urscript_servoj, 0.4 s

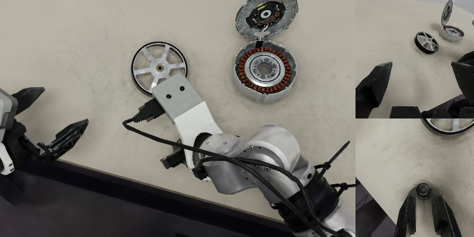R joints -47 -5 33 8 66 76 -39, 305 49 14, 42 35 -84, 64 -77 0, 20. L joints 0 39 19 -6 -31 32 -48, 309 218 88, 77 -56 -30, -54 -83 16, 82. Camera 54 32 681, 40 4 -92, 11 -99 0
servoj([-0.8149, -0.0951, 0.5818, 0.1406, 1.1566, 1.3257, -0.6785]) # right
rq_move(194) # right
servoj([0.0026, 0.6839, 0.3333, -0.0982, -0.5443, 0.5608, -0.8292]) # left
rq_move(0) # left

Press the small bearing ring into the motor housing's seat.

servoj([-0.8269, -0.0788, 0.5625, 0.1253, 1.1665, 1.3268, -0.7026]) # right
rq_move(212) # right
